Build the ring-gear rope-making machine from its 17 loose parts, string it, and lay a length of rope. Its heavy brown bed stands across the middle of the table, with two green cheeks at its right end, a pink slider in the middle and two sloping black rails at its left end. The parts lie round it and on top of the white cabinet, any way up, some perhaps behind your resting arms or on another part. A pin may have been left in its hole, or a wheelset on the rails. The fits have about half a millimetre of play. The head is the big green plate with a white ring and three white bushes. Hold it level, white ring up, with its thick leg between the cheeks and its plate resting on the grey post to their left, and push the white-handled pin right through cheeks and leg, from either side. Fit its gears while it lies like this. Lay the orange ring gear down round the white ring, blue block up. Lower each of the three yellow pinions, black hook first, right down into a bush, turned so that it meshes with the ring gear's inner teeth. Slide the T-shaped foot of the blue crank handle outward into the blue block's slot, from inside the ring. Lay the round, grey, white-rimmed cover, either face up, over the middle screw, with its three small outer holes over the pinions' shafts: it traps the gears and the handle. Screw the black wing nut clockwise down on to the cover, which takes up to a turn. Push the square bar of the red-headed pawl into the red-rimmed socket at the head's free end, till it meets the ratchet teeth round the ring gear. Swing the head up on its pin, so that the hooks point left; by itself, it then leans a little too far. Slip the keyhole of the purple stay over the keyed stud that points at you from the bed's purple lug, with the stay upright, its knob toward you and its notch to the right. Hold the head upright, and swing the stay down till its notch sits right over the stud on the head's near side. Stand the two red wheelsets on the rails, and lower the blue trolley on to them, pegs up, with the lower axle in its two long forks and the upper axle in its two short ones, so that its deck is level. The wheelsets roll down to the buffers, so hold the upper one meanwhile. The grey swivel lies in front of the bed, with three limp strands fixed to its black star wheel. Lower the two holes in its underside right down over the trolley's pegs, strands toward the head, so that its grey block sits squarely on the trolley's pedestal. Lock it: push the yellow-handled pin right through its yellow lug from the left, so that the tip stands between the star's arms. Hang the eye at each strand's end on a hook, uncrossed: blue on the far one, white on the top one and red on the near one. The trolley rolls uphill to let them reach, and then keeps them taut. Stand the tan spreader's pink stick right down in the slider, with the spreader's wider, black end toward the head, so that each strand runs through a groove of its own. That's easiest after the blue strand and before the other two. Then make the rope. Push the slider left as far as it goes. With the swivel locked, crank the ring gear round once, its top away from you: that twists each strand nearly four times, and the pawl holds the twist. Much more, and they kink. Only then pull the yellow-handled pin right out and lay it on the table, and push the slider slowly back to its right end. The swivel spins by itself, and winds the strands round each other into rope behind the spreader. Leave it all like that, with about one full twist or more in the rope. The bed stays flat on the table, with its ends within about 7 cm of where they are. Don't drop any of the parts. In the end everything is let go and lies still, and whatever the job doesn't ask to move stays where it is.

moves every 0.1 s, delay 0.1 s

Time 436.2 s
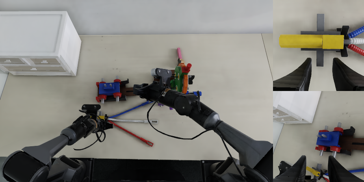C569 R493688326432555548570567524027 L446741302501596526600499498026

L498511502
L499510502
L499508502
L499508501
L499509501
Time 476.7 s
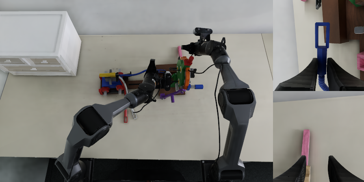C569 R559729397480582554598522503027 L511723364518563575495577436011

L514501508502505497490
L514503503501503498490
L515504500
L514505499
L511505498
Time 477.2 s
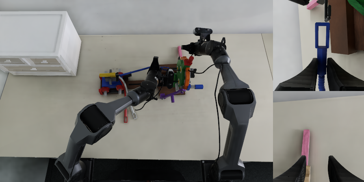C569 R559729397480582554598522503027 L515723368522560577495579439011

L514504495
L516503494499503499490
L519503493499503499490
L522503492499504499490
L522502491499505498490
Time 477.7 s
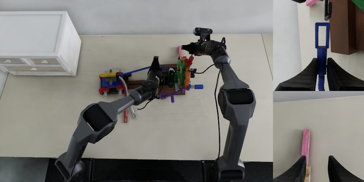C569 R559729397480582554598522503027 L515725369519561577497579438011

L520501491499505498490
L518500492499505498490
L518499491499505498490
L518499491499505498490
L518500491499505498490
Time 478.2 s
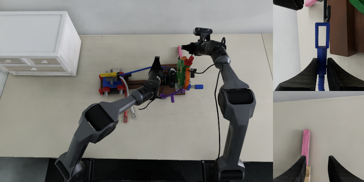C569 R559729397480582554598522503027 L516725369518562577496578438011

L517499492500505498490
L517499492500505498490
L516499493500505497490
L515499493500505498490
L515499493500505497490
L515499493500505498490
L515499493500505498490
L515499493500505498490
L515499493500505498490
L515499493500505498490
L515499493500505498490
L515499493500505498490
L510499493500504498490
L506500493500503498490
L504501493500503498490
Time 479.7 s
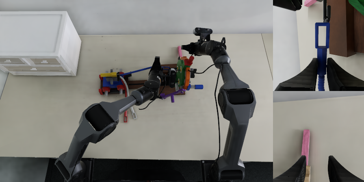C569 R559729397480582554598522503027 L516725369518562577497578438011

L504501493500503498490
L501501494500503499490
L498500495500502499490
L495500496
L490500499501499500490
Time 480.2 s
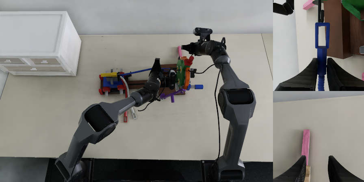C569 R559729397480582554598522503027 L517726366521561576497578438011

L487499502
L486499504501497501490
L486499505501497501490
L486499505500497501490
L486498505500497501490
